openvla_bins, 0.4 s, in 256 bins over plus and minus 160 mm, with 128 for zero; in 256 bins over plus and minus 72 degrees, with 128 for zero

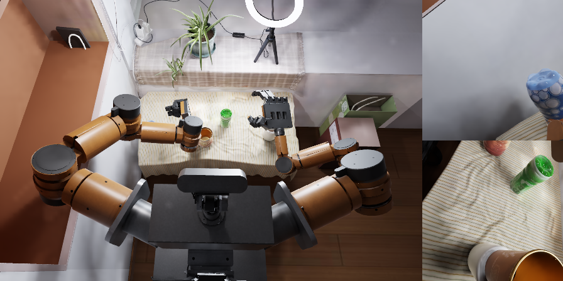R 215 -146 1351, -50 6 87, -47 82 -32, 99, tips -94 -62 158, -139 -166 150, -115 -187 147, -37 -90 42, -19 -109 34. L -229 -92 1448, -92 29 26, -22 -94 28, 102, tips -94 62 158, -142 170 149, -116 189 146, -37 90 42, -19 109 34. Camera 1391, 1 -42 -91

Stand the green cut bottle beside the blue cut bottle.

129 128 128 128 128 128 169 128 128 128 128 128 128 128 128 128 128 128 128 128 128 128 213 87 123 140 172 114 171 128 128 128 128 128 128 128 128 128 128 128 128 128 128 128
